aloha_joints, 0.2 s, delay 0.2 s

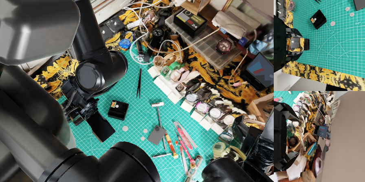R joints 11 -10 -15 -115 7 46 35, 462 -330 153, 79 22 -57, 26 -97 -2, 107. L joints 107 172 53 -106 109 71 43, 179 112 58, 3 28 -96, -99 12 0, 52. Camera -15 -304 1011, 34 31 -89, 67 -75 0
[1.864, 3.002, 0.928, -1.842, 1.895, 1.232, 0.758, 0.49, 0.186, -0.169, -0.270, -2.006, 0.114, 0.797, 0.614, 1.00]

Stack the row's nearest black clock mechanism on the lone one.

[1.923, 2.992, 0.962, -1.797, 1.867, 1.263, 0.770, 0.10, 0.186, -0.169, -0.270, -2.006, 0.114, 0.797, 0.614, 1.00]
